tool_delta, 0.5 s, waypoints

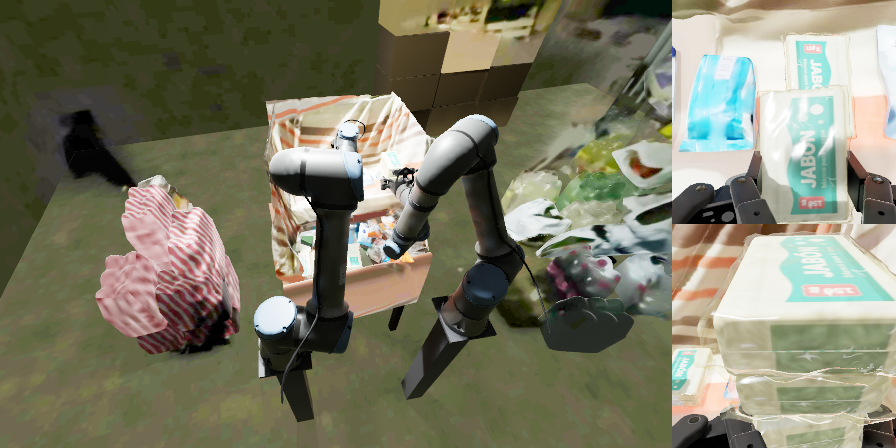R 241 854 1042, -17 33 93, 98 0 18, 58. L 30 894 1091, -7 95 31, 98 0 21, 56. Camera 1004, 0 74 67, 100 0 0

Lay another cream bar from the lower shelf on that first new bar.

R500500500500500500478 L554525551500497500474
